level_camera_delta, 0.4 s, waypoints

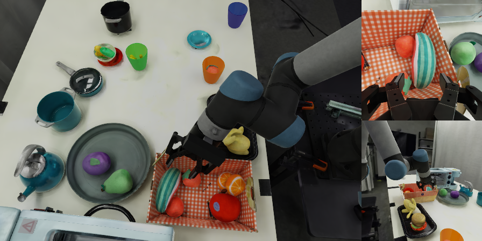R 8 647 189, -43 83 -36, -87 -29 39, 59. Camera 750, 1 89 46, 100 -1 0

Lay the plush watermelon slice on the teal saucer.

R478538485500500500500
